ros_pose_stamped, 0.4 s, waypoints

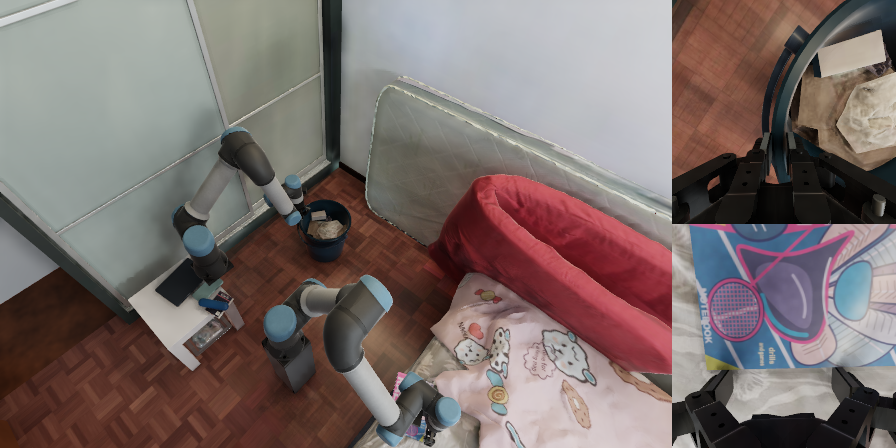R 166 -836 416, 0 1 -100, 91 42 0, 85. L 537 268 297, 3 -3 -100, 64 -77 4, 13. Camera -223 -742 1969, 42 40 -81, 69 -72 0
right_pose: {position: {x: 0.1664, y: -0.8364, z: 0.4156}, orientation: {x: -0.540, y: -0.842, z: -0.002, w: 0.002}}
right_gripper: {position: 0.0850}
left_pose: {position: {x: 0.5373, y: 0.2676, z: 0.2971}, orientation: {x: 0.940, y: 0.340, z: 0.007, w: 0.021}}
left_gripper: {position: 0.0127}

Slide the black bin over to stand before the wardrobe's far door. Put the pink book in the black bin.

right_pose: {position: {x: 0.1246, y: -0.7922, z: 0.4166}, orientation: {x: -0.671, y: -0.742, z: -0.002, w: 0.002}}
left_pose: {position: {x: 0.5206, y: 0.4131, z: 0.2948}, orientation: {x: 0.940, y: 0.340, z: 0.009, w: 0.022}}
left_gripper: {position: 0.0000}
